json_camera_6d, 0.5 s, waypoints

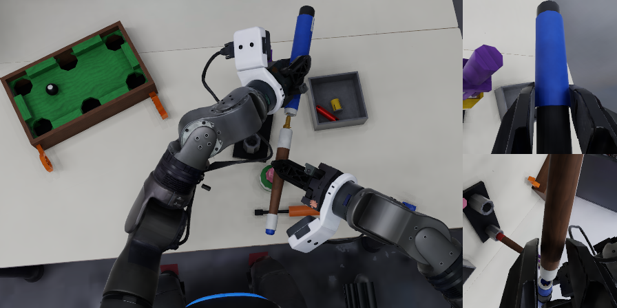R 74 20 755, -69 -36 63, -57 -28 -78, 18. L 101 -141 794, 56 -55 63, 74 -2 -67, 27. Camera 946, 0 -26 -96
{"right": {"position": [0.074, 0.020, 0.755], "rotation": [-0.456, 0.890, 0.015, -0.566, -0.277, -0.777], "gripper": 0.018}, "left": {"position": [0.101, -0.141, 0.794], "rotation": [-0.381, -0.837, -0.392, 0.738, -0.020, -0.674], "gripper": 0.027}}

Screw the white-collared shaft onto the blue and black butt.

{"right": {"position": [0.078, 0.004, 0.760], "rotation": [-0.458, 0.889, 0.012, -0.566, -0.282, -0.774], "gripper": 0.000}, "left": {"position": [0.101, -0.141, 0.794], "rotation": [-0.381, -0.838, -0.391, 0.737, -0.020, -0.675], "gripper": 0.000}}
